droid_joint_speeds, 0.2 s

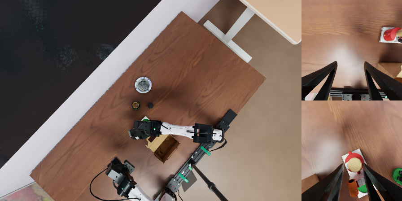R joints 36 123 94 -31 -17 -24, 401 87 94, 23 50 -84, 90 -44 -2, 45. L joints 5 89 78 -65 1 6, 328 283 183, 24 0 -97, -1 -100 -1, 60. Camera 358 -5 1345, 10 -9 -99, -75 -66 -1

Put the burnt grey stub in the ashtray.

[0.00, -0.28, -0.02, -0.02, 0.01, 0.01, 0.53, 0.00, 0.00, 0.00, 0.00, 0.00, 0.00, 0.37]
